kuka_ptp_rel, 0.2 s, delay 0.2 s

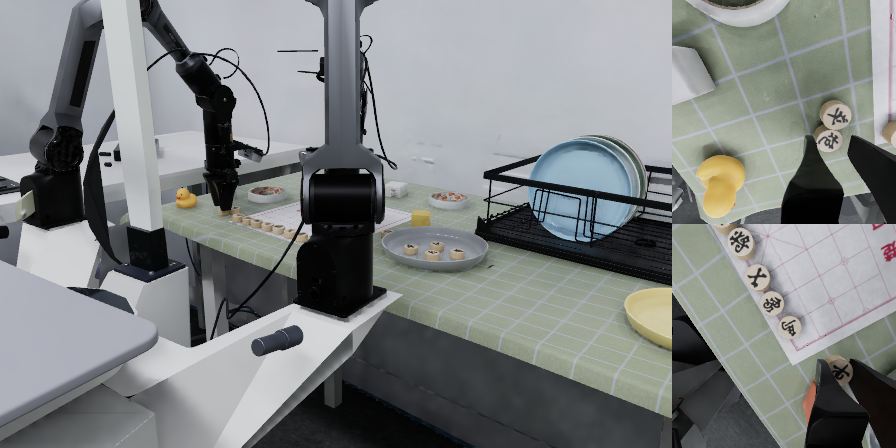R joints 34 106 -52 4 28 -23, 280 -107 52, 12 15 -98, 79 -62 1, 23. L joints -11 112 -56 -1 38 9, 314 222 28, 0 0 -100, -42 -91 0, 33. Camera -567 -676 372, 79 54 -30, 57 -82 0

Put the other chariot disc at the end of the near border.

R: PTP_REL {A1 0.07, A2 0.42, A3 0.85, A4 0.63, A5 -0.96, A6 -1.18}
R: GRIP(12.5)
L: GRIP(32.3)
